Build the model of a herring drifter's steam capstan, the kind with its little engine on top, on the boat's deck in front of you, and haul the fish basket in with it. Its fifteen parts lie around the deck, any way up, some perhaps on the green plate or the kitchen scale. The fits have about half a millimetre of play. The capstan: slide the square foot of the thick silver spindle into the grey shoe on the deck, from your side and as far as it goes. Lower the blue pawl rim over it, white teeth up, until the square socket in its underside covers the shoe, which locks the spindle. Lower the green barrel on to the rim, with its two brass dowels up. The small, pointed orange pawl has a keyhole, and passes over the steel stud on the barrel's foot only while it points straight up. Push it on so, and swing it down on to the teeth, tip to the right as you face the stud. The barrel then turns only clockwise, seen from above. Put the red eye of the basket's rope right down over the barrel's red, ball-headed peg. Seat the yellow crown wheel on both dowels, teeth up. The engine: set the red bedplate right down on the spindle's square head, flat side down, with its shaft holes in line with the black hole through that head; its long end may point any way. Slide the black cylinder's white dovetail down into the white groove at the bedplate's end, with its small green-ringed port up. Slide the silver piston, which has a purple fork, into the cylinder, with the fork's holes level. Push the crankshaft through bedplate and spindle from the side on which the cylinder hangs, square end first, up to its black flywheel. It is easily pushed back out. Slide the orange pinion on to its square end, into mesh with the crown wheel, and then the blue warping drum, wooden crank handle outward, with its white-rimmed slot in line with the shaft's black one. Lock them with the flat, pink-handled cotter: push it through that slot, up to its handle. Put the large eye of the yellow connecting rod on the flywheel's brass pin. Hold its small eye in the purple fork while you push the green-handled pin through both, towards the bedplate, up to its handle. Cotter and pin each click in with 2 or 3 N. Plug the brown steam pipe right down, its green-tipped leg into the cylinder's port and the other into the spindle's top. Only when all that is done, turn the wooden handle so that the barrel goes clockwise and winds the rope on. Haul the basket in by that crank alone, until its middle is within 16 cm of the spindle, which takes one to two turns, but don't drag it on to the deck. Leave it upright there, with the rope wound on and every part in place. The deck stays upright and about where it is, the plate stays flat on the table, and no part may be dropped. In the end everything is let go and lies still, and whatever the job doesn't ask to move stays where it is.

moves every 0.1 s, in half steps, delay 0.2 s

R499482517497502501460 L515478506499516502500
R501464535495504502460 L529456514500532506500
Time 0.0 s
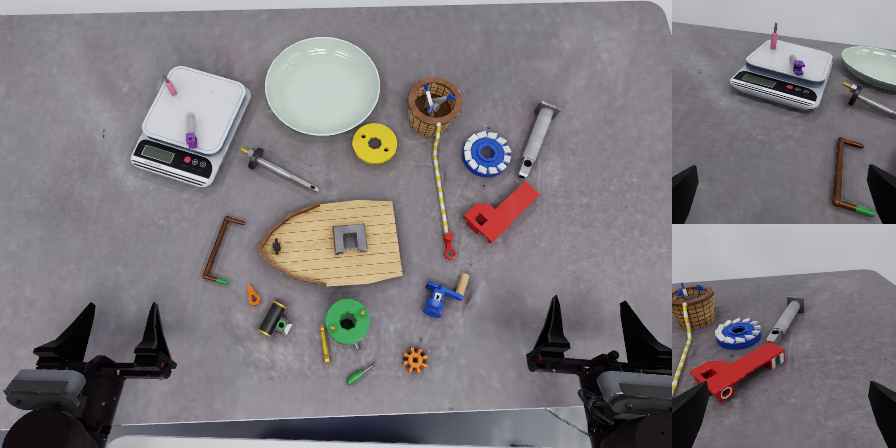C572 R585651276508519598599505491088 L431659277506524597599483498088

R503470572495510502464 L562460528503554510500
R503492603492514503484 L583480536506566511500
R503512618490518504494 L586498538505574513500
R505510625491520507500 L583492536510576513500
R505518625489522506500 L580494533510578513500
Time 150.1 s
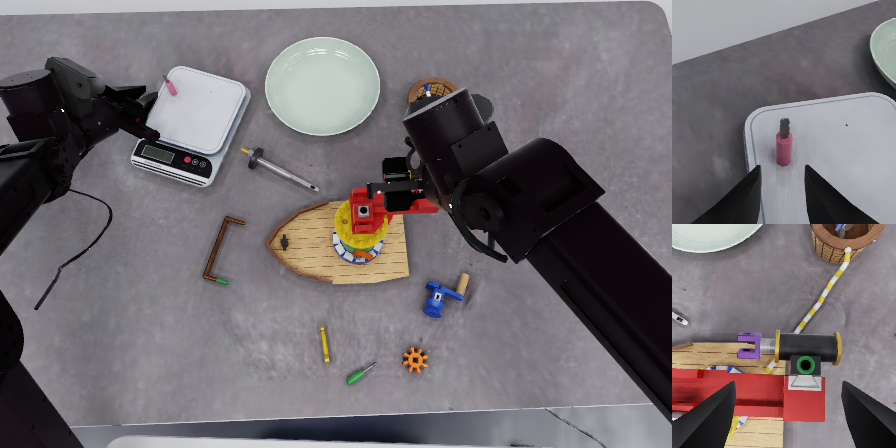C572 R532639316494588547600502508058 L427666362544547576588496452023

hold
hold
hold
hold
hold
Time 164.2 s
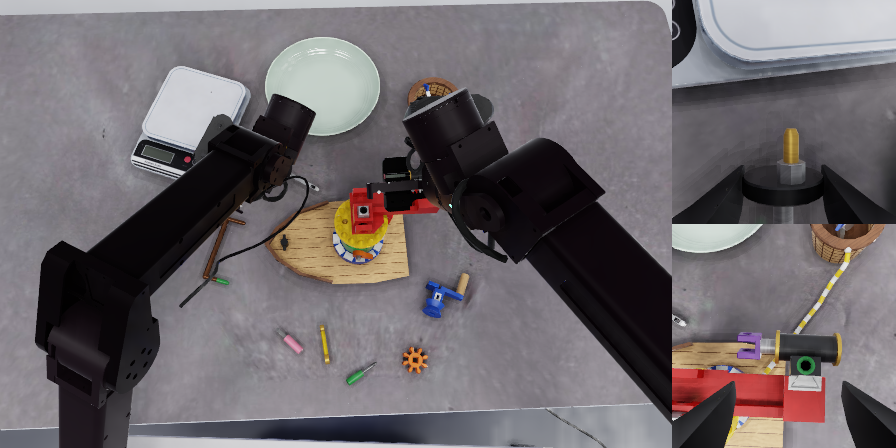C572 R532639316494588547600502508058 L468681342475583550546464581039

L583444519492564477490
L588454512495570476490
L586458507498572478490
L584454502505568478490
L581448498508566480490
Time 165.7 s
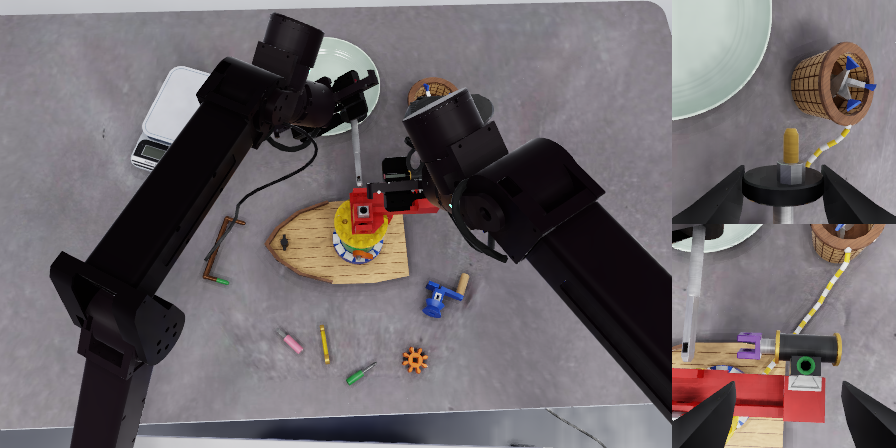C572 R532639316494588547600502508058 L510656345554575537578439510039

L503498503
L503498503
hold
hold
hold
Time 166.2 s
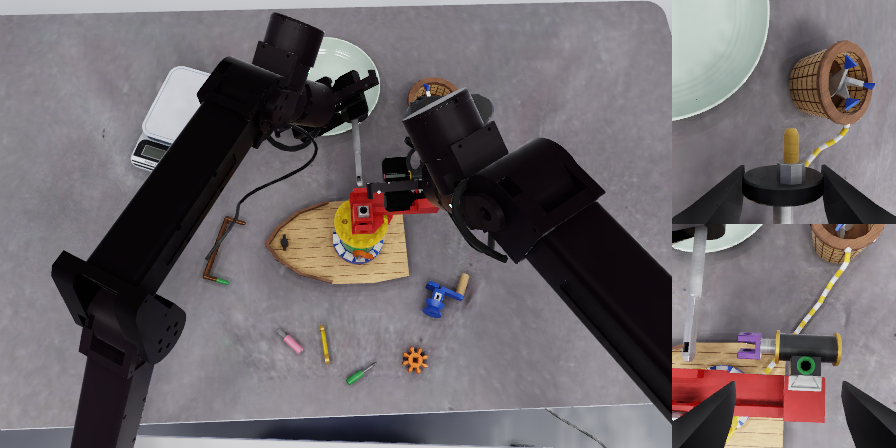C572 R532639316494588547600502508058 L510657345555575536578438509039

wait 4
R500484500508486507500
R500468500516474513500
R510462502524458521500
R518470503529446525500
R523488501532438528500
R523496501535436530500
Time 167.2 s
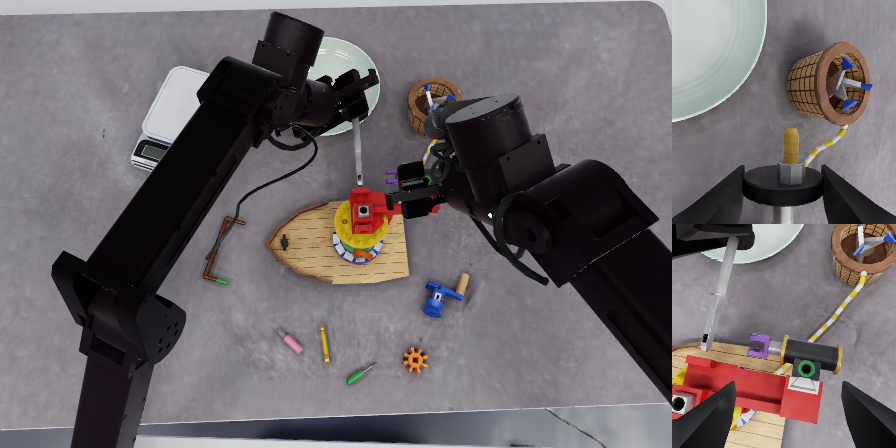C572 R534634315477582553596510525058 L510656345556575537578438509039

R516500498537432530500
R516498498539432531500
R516500493541432532500
R516504492539432531500
R513510488537434530500
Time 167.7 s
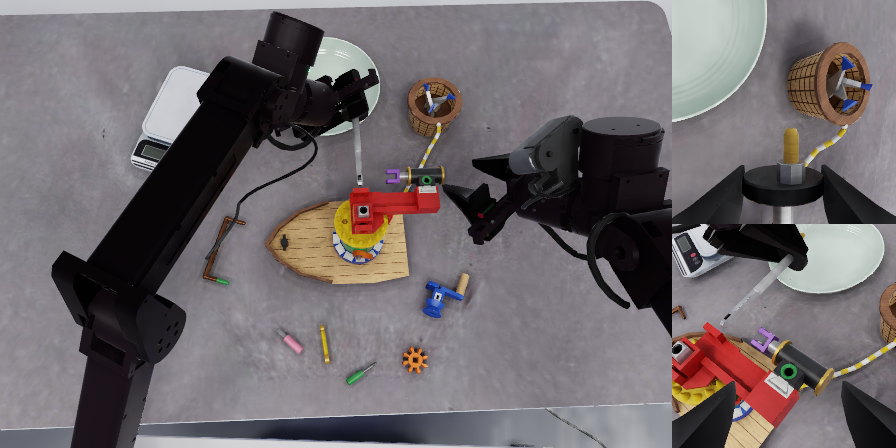C572 R541636315436558550570519569058 L510656345556575537578438509039

R515514485535436530500
R503516486534444527500
R493518484529450525500
R482518486521460522500
R479516487518468520500
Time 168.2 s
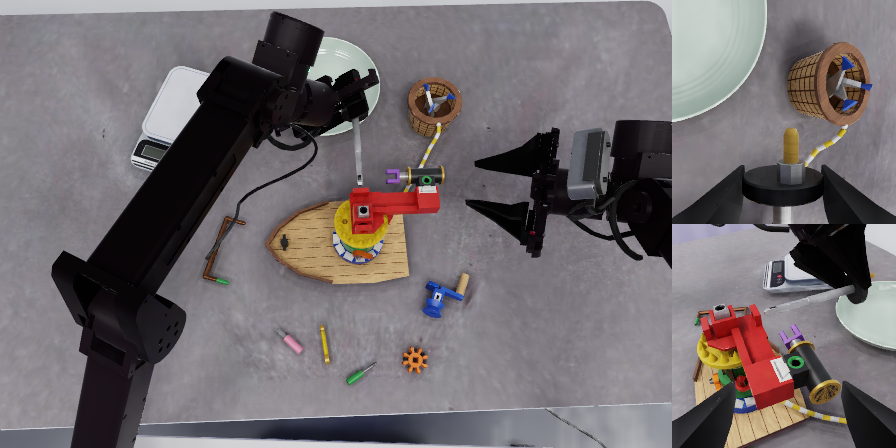C572 R544639315410534527532510594058 L510656345556575537578438509039

R485506489511480515500
R491496490505490509500
R497490492500496506500
R498492495498498506500
R498494495498500506500
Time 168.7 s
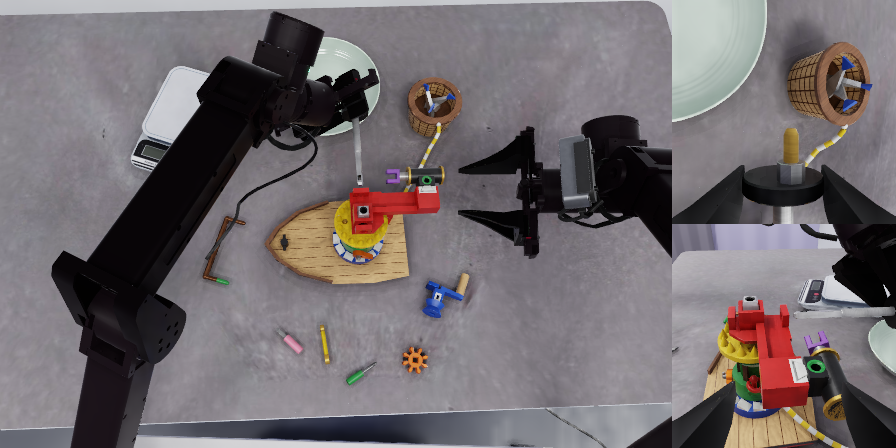C572 R541643313403523511511499599058 L510656345556575537578438509039

R498496495496500505500
R497496497
R499496497
hold
hold
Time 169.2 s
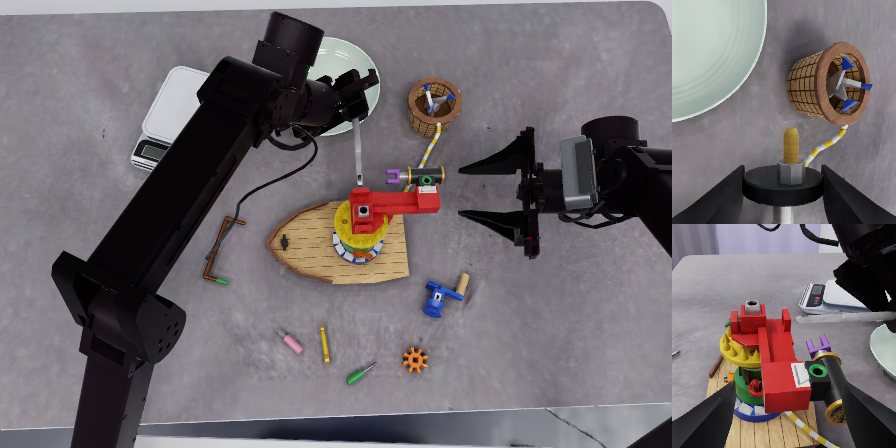C572 R540643313403522510510500599058 L510656345556575537578438509039

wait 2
L501502498
L503502497
L502502494
L502498494
L503494493
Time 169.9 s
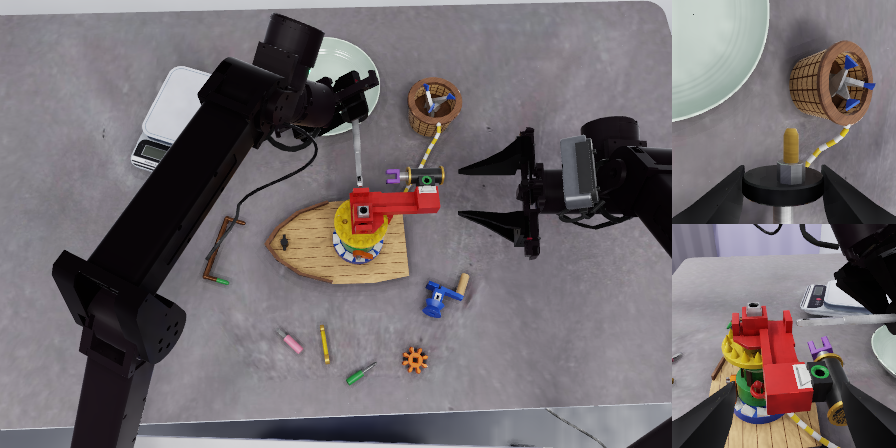C572 R540643313403521510510501599058 L510657345555575536578438509039

L503488493
L503486493
L503490493
L503492493
L503490493
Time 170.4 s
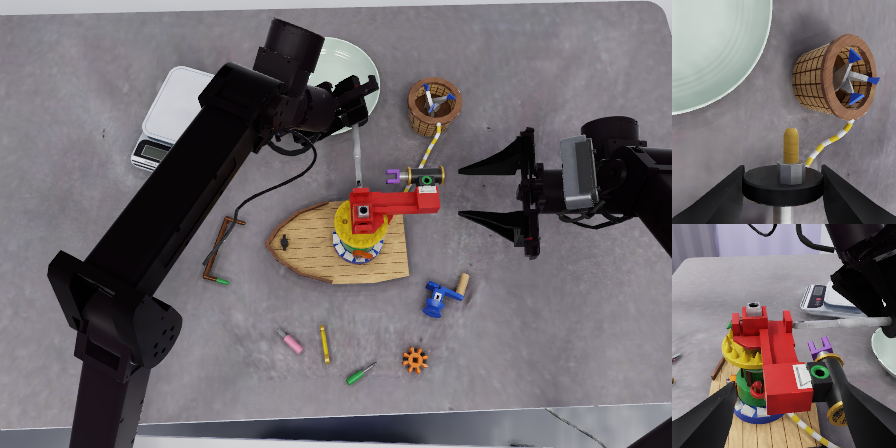C572 R540643313403521510510501599058 L510658344555575536578438509039

L505492489
L505492487
L505494489
L506496490
L503496493
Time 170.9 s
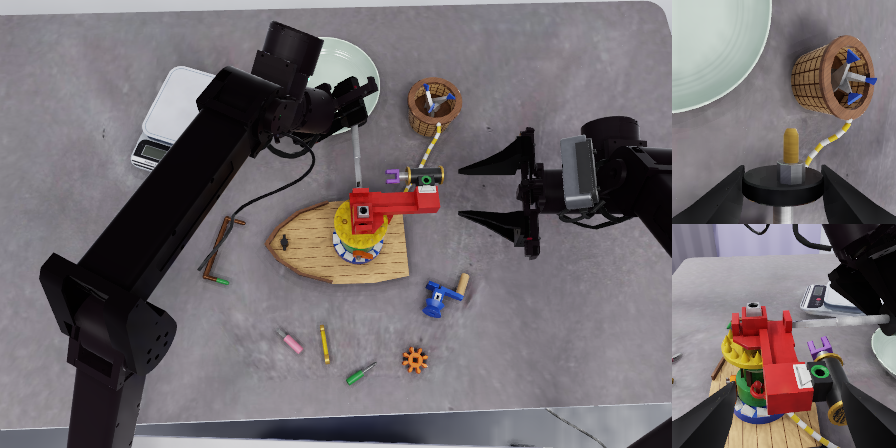C572 R540643313403521510510501599058 L510657343555575537578438509039

L503496493
L503496493
L502498494
L502498496
hold
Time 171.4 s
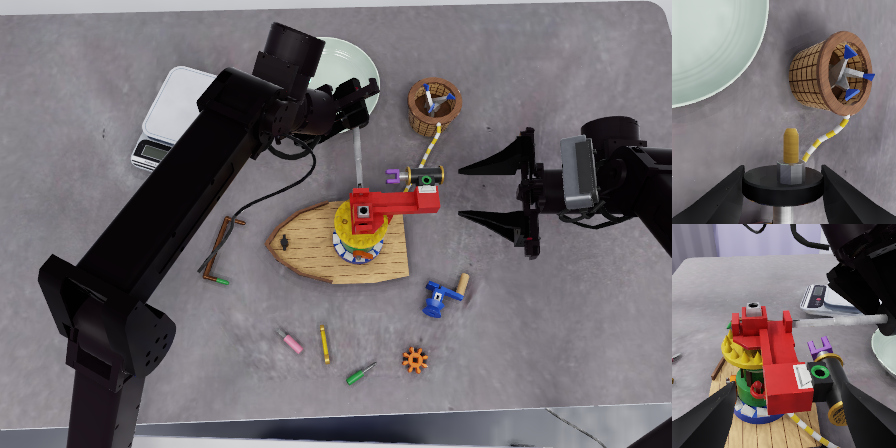C572 R540643313403521510510501599058 L510657342555575537578438509039

hold
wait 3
L499498497501500498490
L499498491
L502496490
L502496490
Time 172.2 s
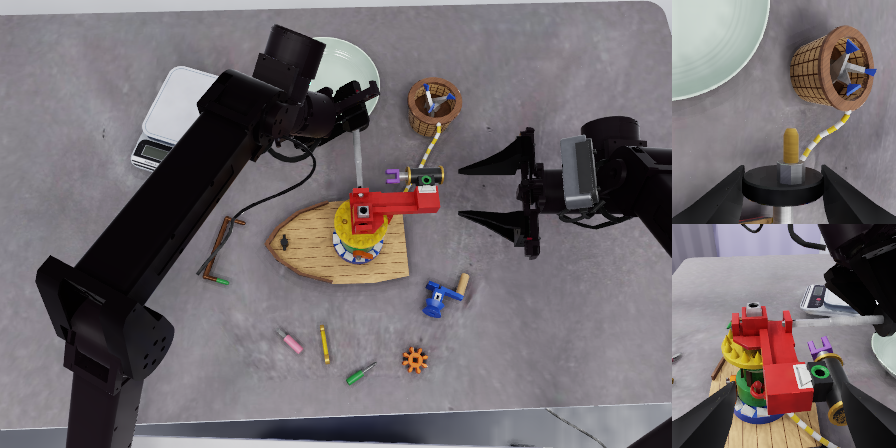C572 R540643313403521510510501599058 L510657341555575536578438509039

L500496489
L499496493
L500496496
L499498497
L500498496
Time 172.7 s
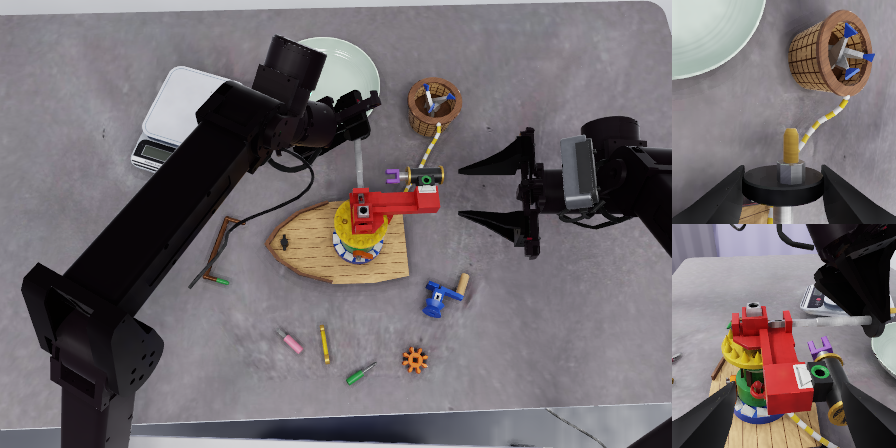C572 R540643313403521510510501599058 L511657337556575536578438509039

L499496497
L499496497
L500498496
L500498496
hold
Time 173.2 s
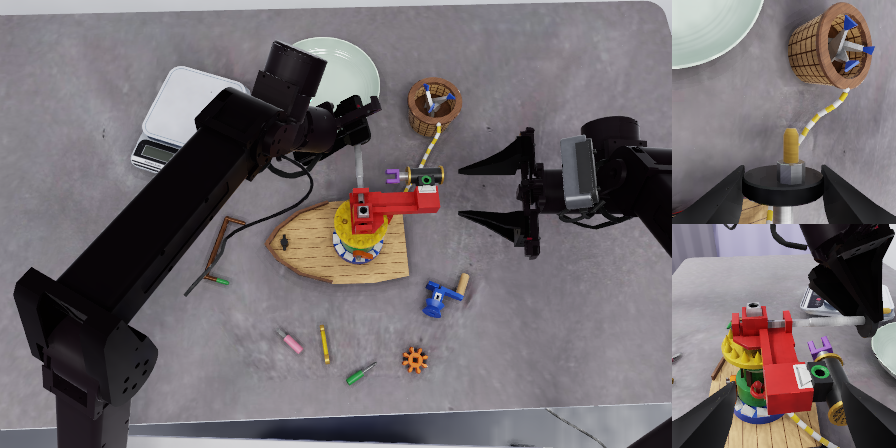C572 R540643313403521510510501599058 L511657335556575536577437509039

L498498504
L498498504
L498498504
L498498504
hold
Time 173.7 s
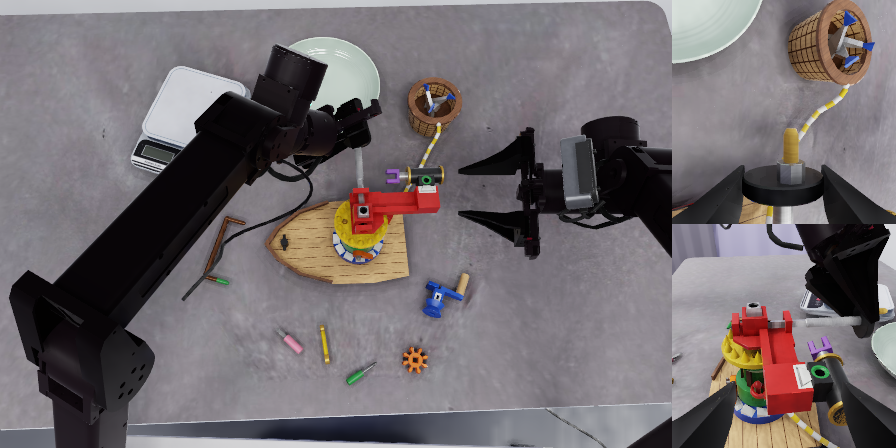C572 R540643313403521510510501599058 L511657335556575536577437509039

hold
L498498499
L497498497
L497500486
L499500476
L503500477
L504498484
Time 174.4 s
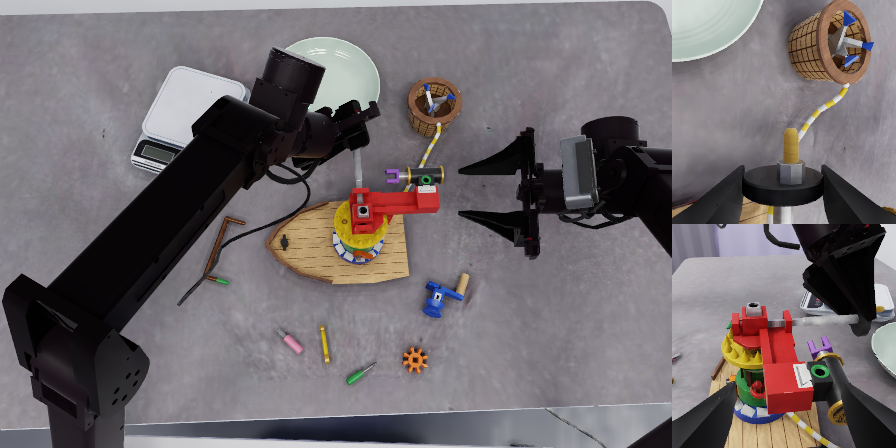C572 R540643313403521510510501599058 L510656333556574537577437509039

L501500487
L501500487
L501500487
L501500487
L502500486
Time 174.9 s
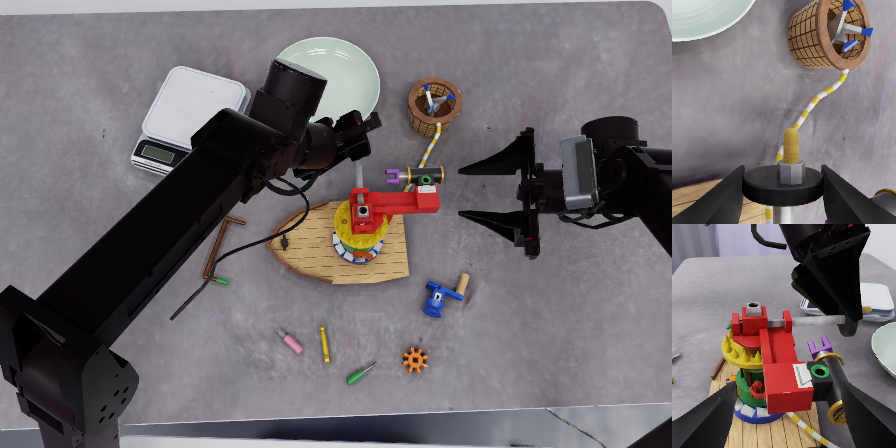C572 R540643313403521510510501599058 L511656330556574537577437509039

L502500486
L501500492
hold
hold
hold
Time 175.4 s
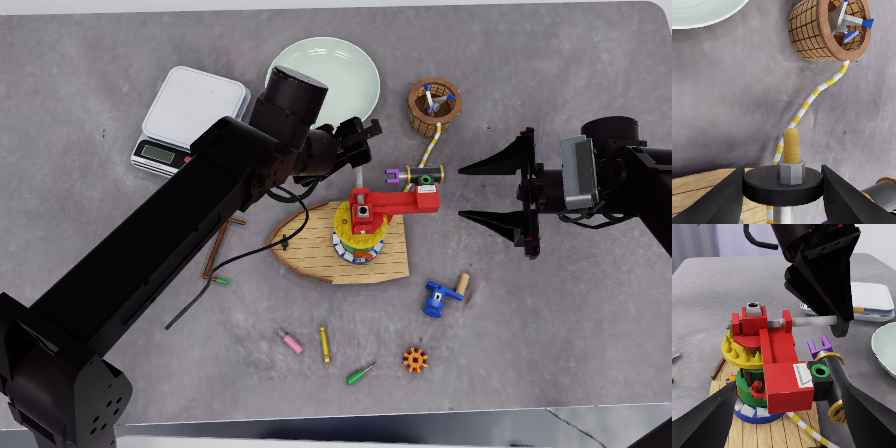C572 R540643313403521510510501599058 L511656328556574537577437509039

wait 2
L500500489
L500500478
L502500475
L501500477
L500500478
L500500478
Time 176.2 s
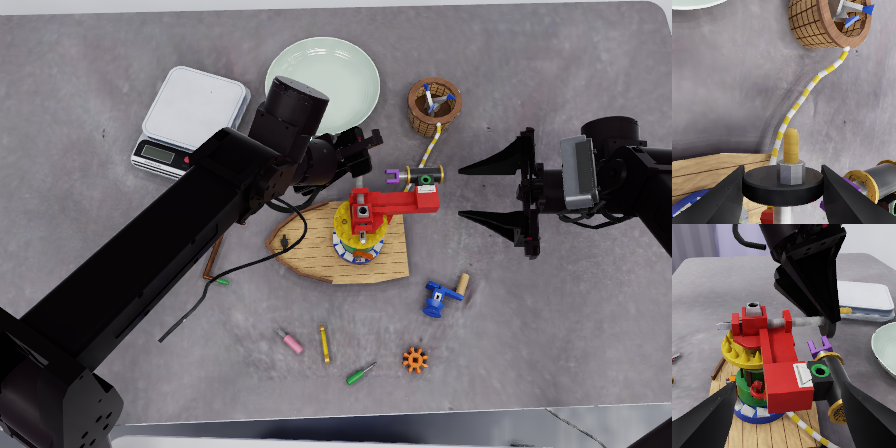C572 R540643313403521510510501599058 L511656324556574536577437508039

L501500477
L501500477
L501498483
L500498489
L499500491
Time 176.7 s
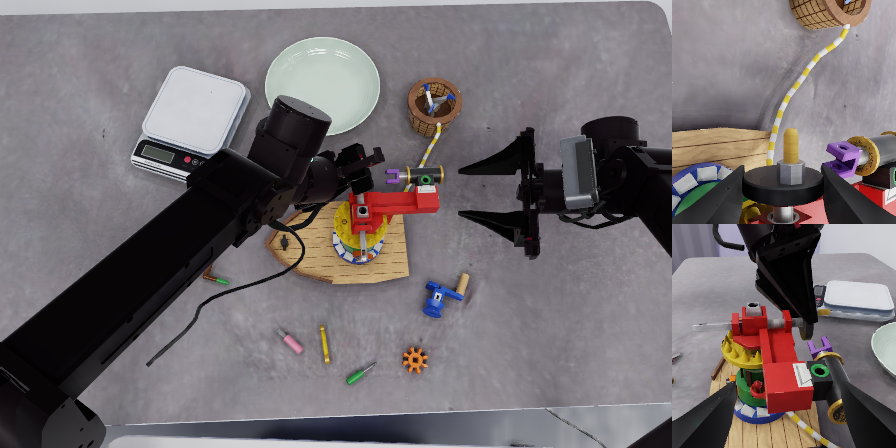C572 R540643313403521510510501599058 L511656318556574537577437508039

L499500491
L500500489
L500500489
L500498494
hold
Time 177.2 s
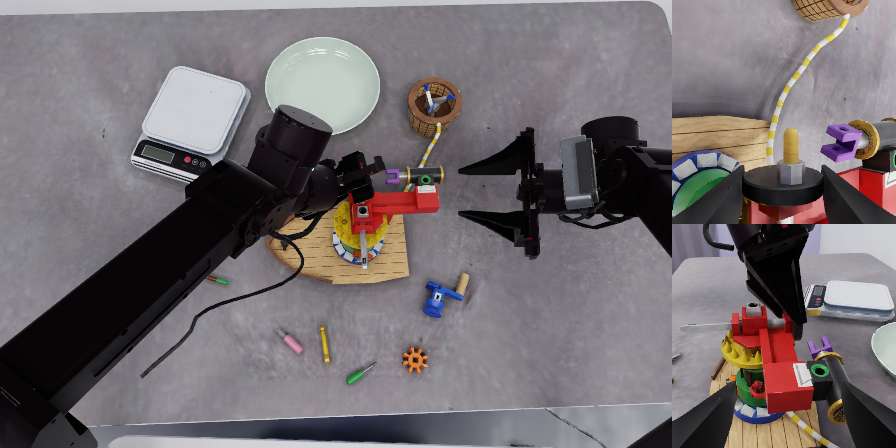C572 R540643313403521510510501599058 L511656315556574537577437508039

hold
hold
L500500500498498510490
L498502499497498523490
L501500498497500529490
L499502497499502530490
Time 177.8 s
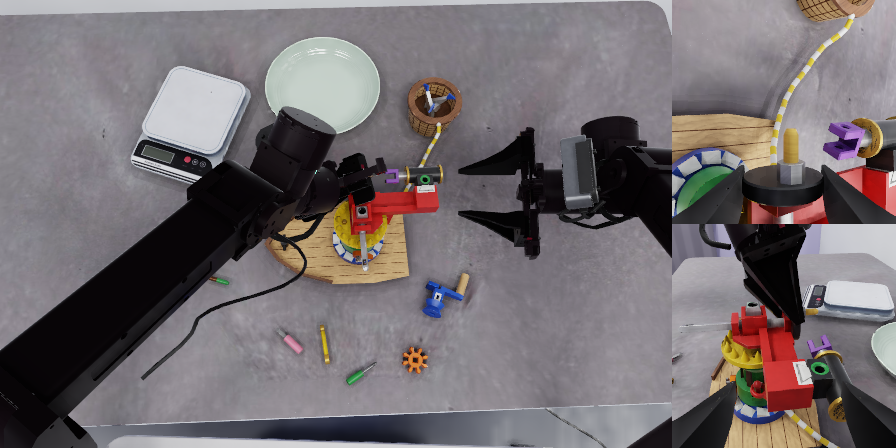C572 R540643313403521510510501599058 L511656315554575537579439509039

L498502499499502530490
L498502499498502532490
L496502498498500532490
L497502497498500532490
L496502498496500531490
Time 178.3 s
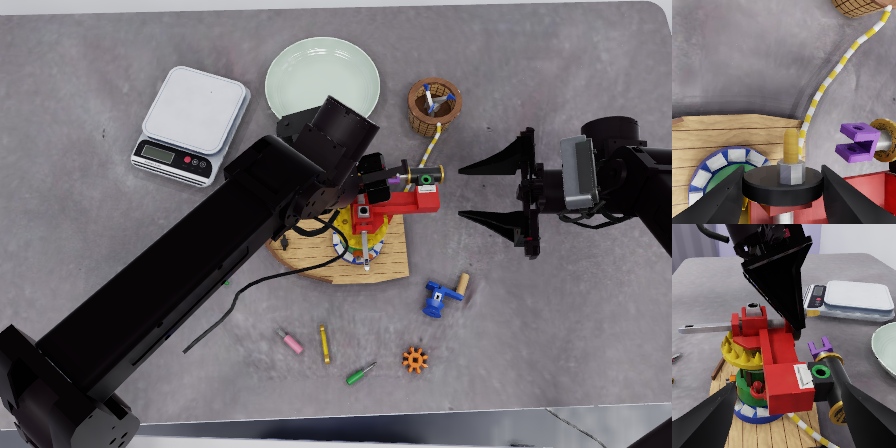C572 R540643313403521510510501599058 L511657315532588536592462510039

L496502498496500531490
L497502497499500519490
L497500497501500509490
hold
hold
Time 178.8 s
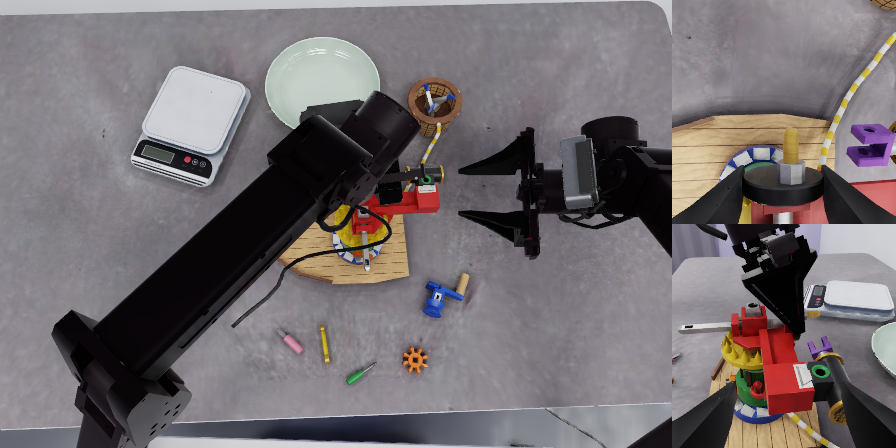C572 R540643313403521510510501599058 L510657315514593535598481510039

hold
hold
L498502499499500502514
L500502500499502502511
L500500500500500500508
L498506499
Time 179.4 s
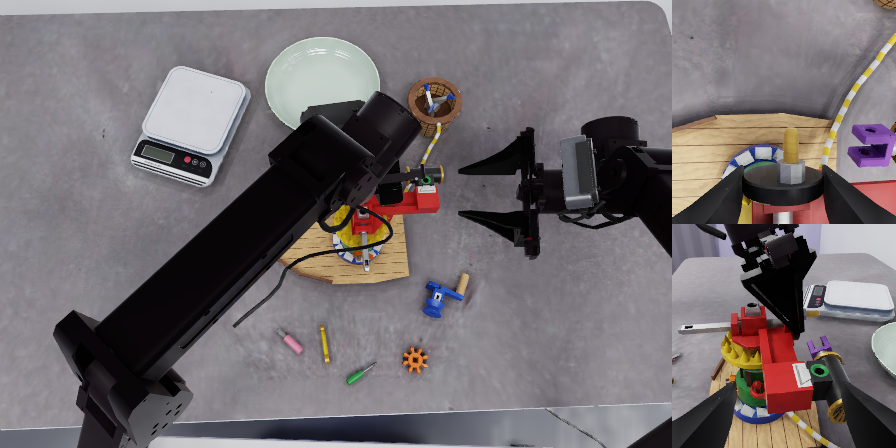C572 R540643313403521510510501599058 L510656315514593535598482509045

L498508499
L497504501
hold
hold
hold
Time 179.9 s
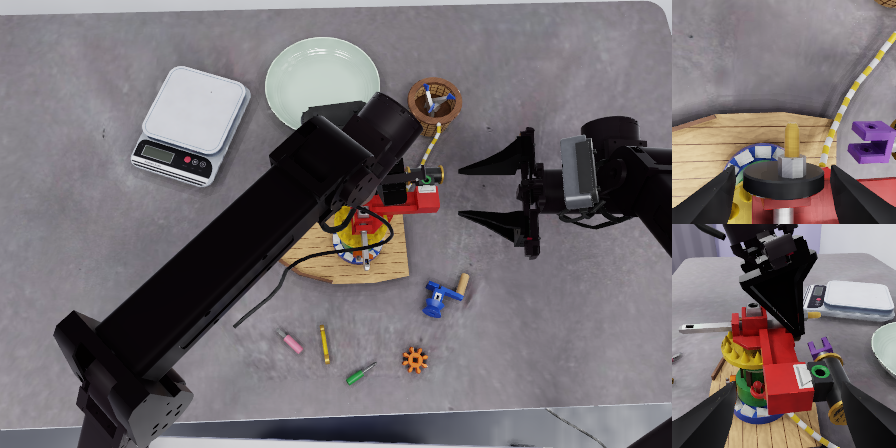C572 R540643313403521510510501599058 L510657315513593535598482509049

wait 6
L502500501491506490500
L502500501484510481500
L502500501480512470500
L505498498478516465500
L508498497477518462500
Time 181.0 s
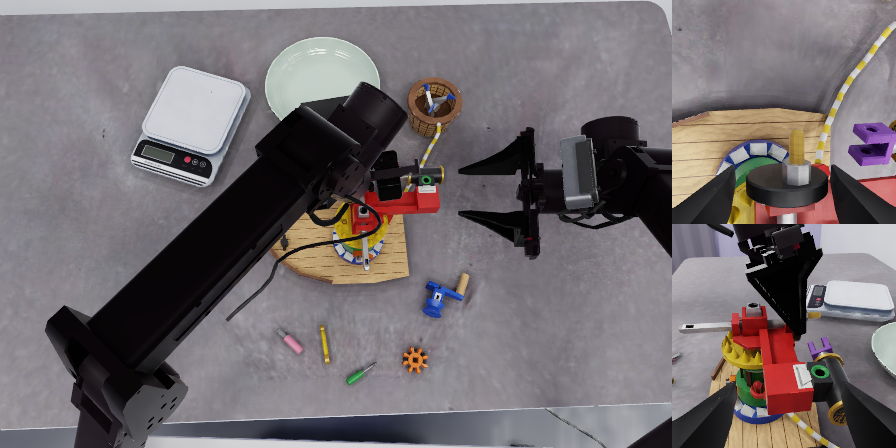C572 R540643313403521510510501599058 L510657315522593528596475509049

L508498497475520462500
L508498497475520462500
L509504495474520463500
L507506492471518464500
L507504492472518463500
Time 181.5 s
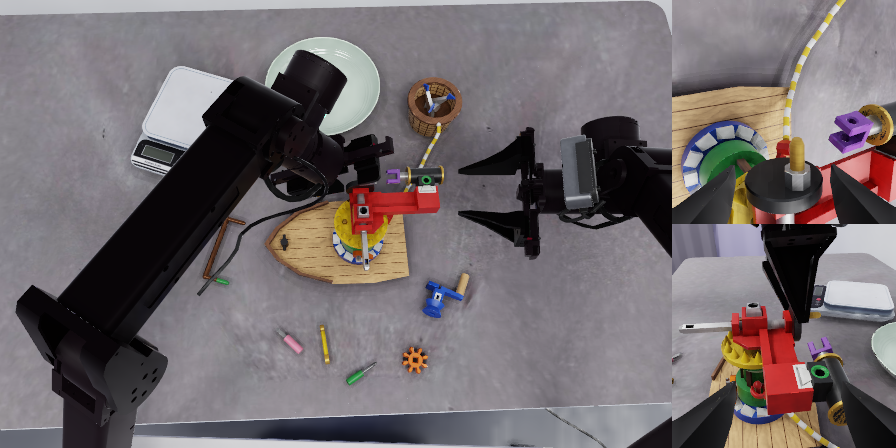C572 R540643313403521510510501599058 L510655315552585507585448506049

L505502493477518467500
L505502493481516473500
L506500492487510484500
L506502492492506493500
L504502495
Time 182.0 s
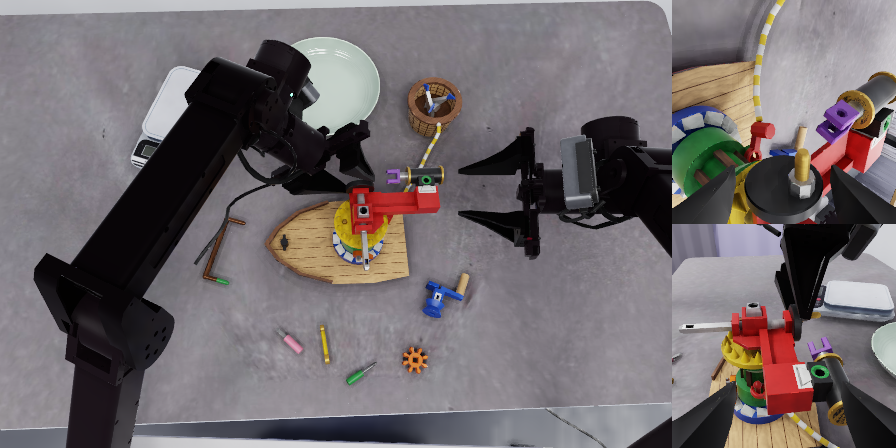C572 R540643313403521510510501599058 L511655314571570486571430509049

L504504495
L502506494
L502506496
L502504496
hold
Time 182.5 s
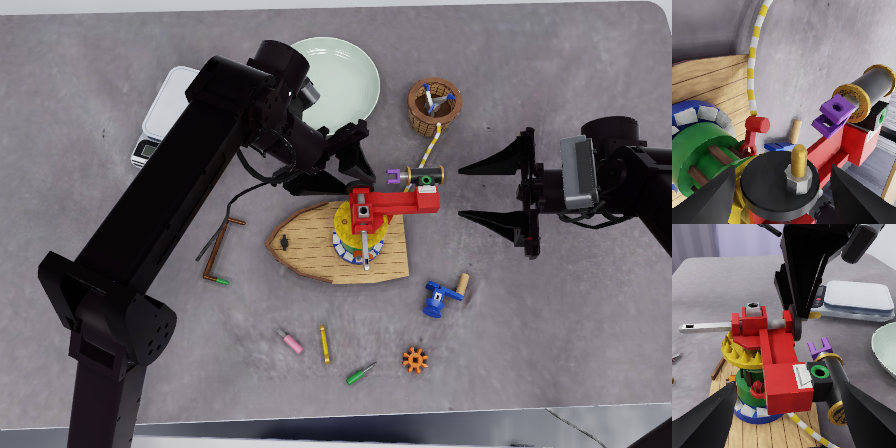C572 R540643313403521510510501599058 L511655314572568484569429509049

hold
hold
L502500501500500500460
L502500501500500500460
L500500500500500500461
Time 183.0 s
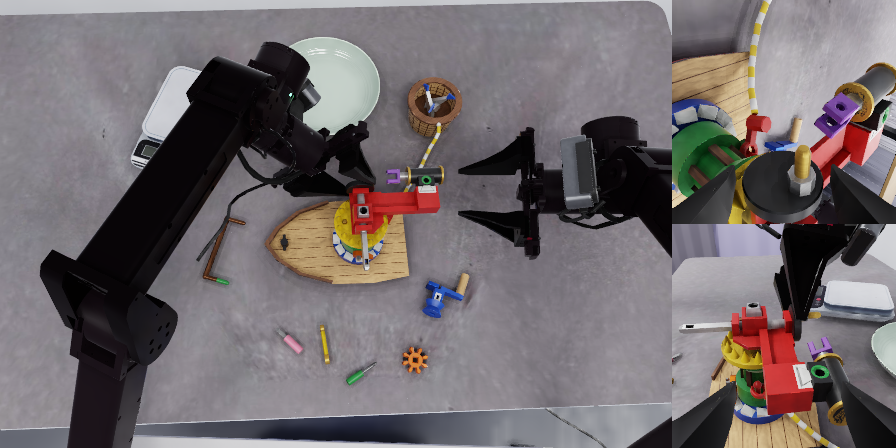C572 R540643313403521510510501599058 L511655314572568483569428509044

L500500500500500500461
L500500500500500500461
hold
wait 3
R500490500488510504470
R499480502474520505470
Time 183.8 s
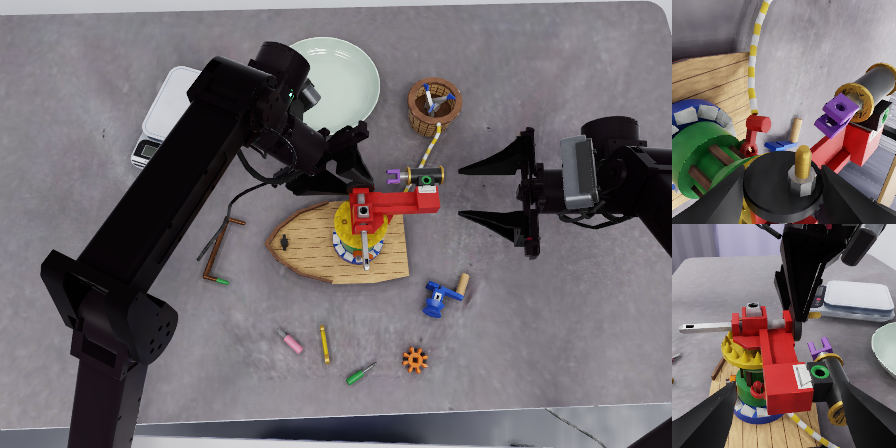C572 R540643313403521510510501599058 L512655314572568483569428509039

R497470507460532507483
R495472511449540507500
R491476518442546509500
R487480521442550511500
R485488522442550511500
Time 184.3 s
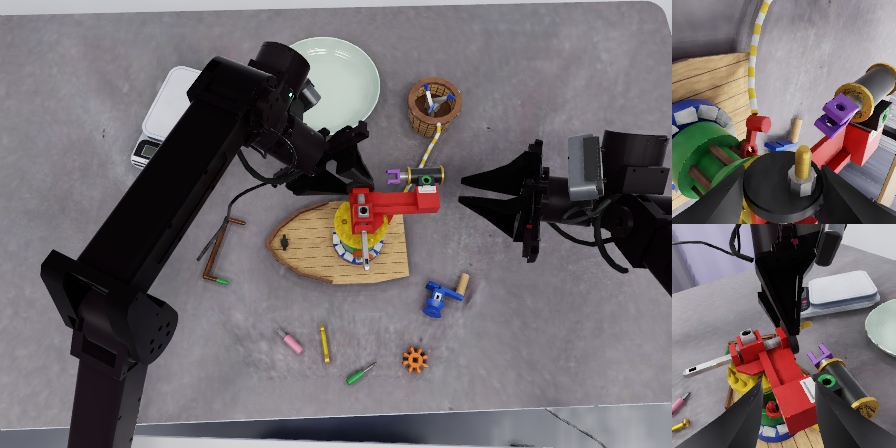C572 R540638312405522524530528591029 L512655314572568483569428509039

R485492522442550511500
R485498522442552511500
R485500520442552509500
R485502520442552509500
R489504517442552509500
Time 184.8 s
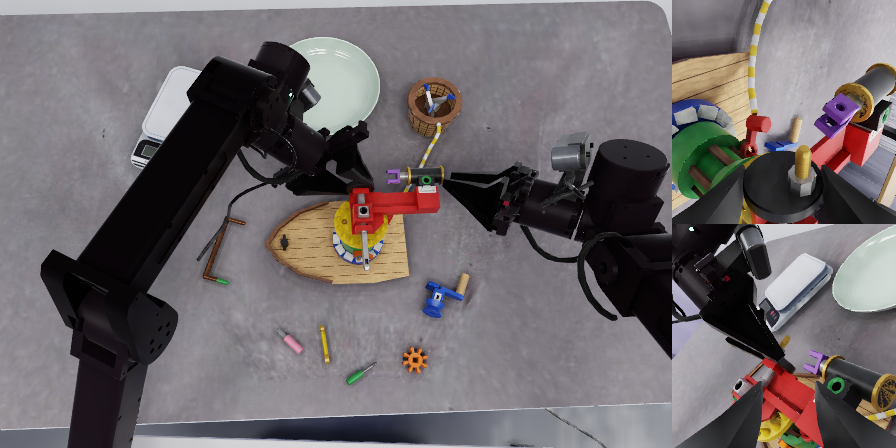C572 R537638315415531543552563557029 L512655314572568483569428509039

R489504517442552509500
R491504518442552509500
R489506515442552509500
R489510515442552509500
R490512513442552509500
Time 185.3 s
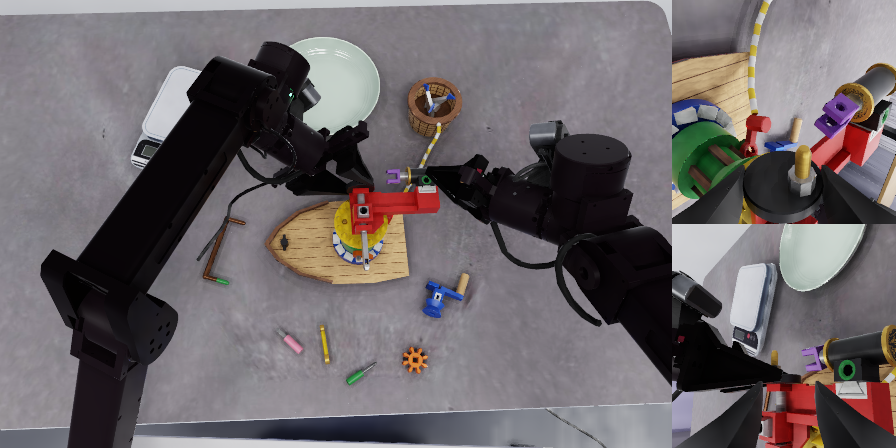C572 R533640316433551553558581495029 L512655314572568483569428509039

R492512514442554509500
R493516512442554509500
R491520511443552507500
R494524510443550507500
R494524510446548506500
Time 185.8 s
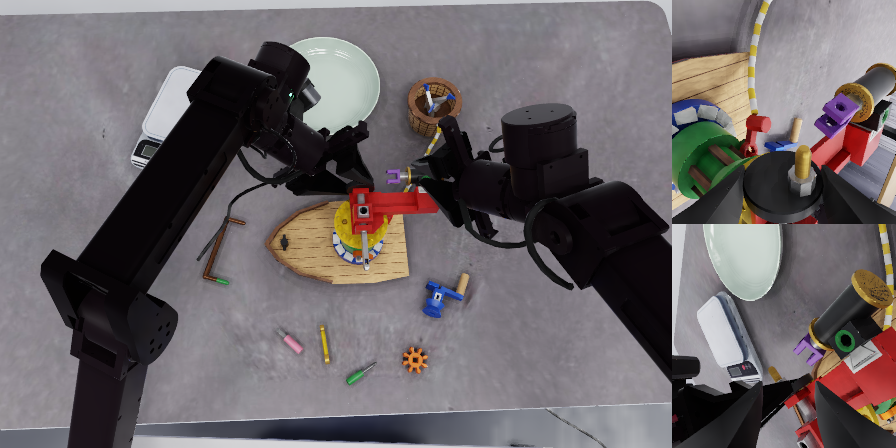C572 R530643316446569548542571444029 L512655314572568483569428509039

R497526507453544504500
R497526507458538502500
R499524508467532502500
R500522506473528502500
R500514504485516500500
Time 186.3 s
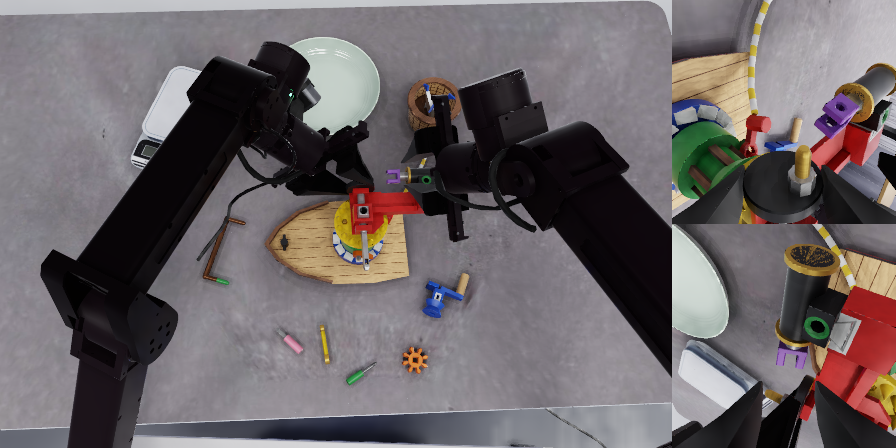C572 R526647316455584532514541410029 L512655314572568483569428509039

R502508505494508498500
R502504505
R502502505
R504504506
R504504506
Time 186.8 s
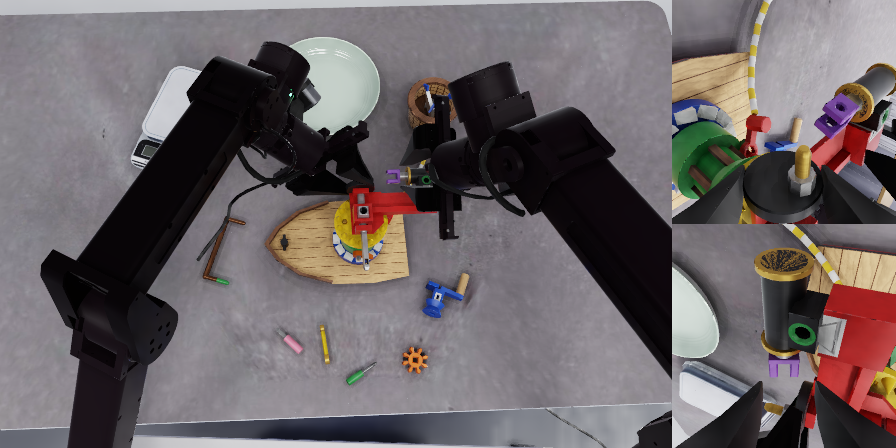C572 R525650315457586526503530405029 L512655314572568483569428509039

R504504506
R502502505
hold
hold
hold
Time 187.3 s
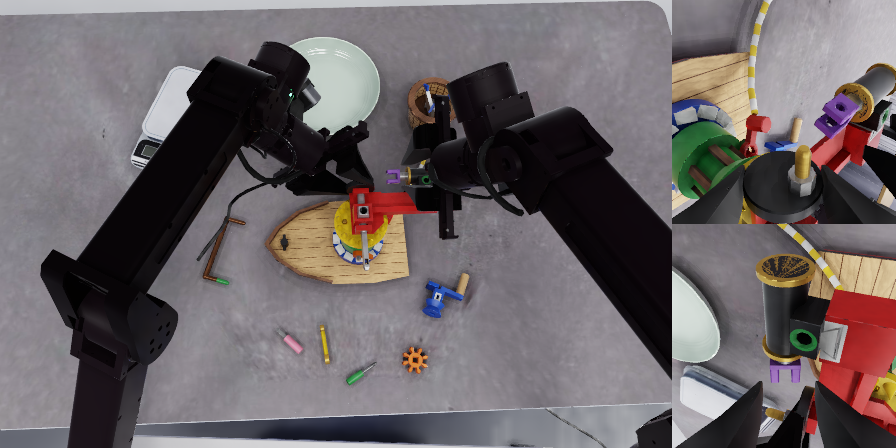C572 R526650316458587526503530405029 L512655314572568483569428509039

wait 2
R491516505
R485530511
R482538512
R485536511
R493520508
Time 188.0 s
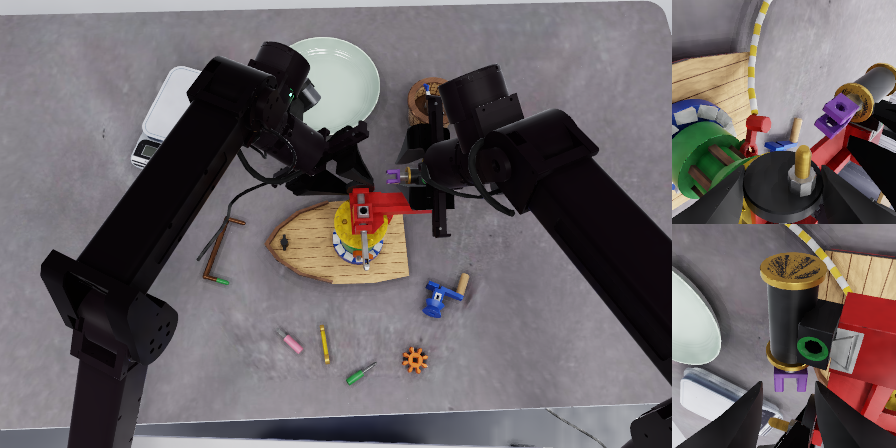C572 R524653317458587527503531405029 L512655314572568483569428509039

R497508501
hold
hold
hold
hold
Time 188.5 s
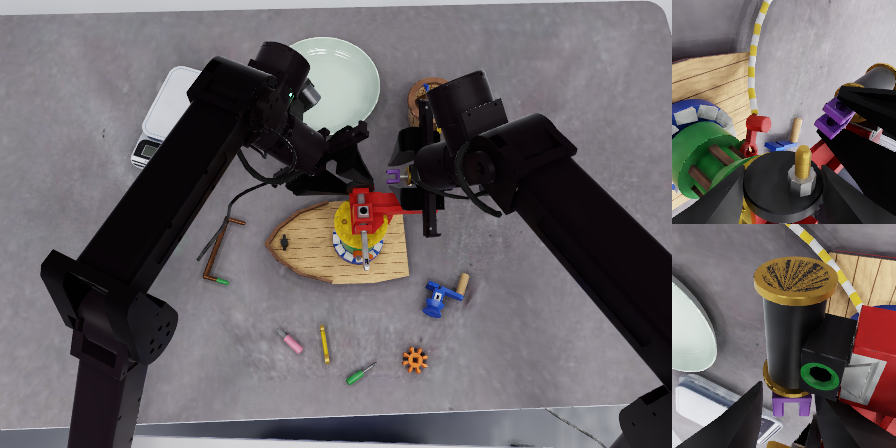C572 R522657319458587527502530405029 L512655314572568483569428509039

hold
hold
hold
hold
R503500499
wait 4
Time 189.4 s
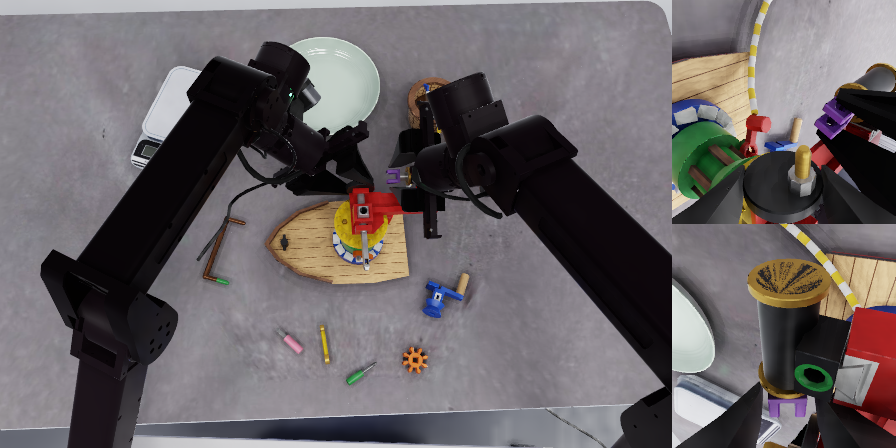C572 R522657318458587527502530405029 L512655314572568483569428509039

R500500500500500500472
R500500500500500500472
R500500500500500500482
R500500500500500500482
R500500500500500500482
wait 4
R500500500491500501490
R501500498480498501490
R502502496474498500490
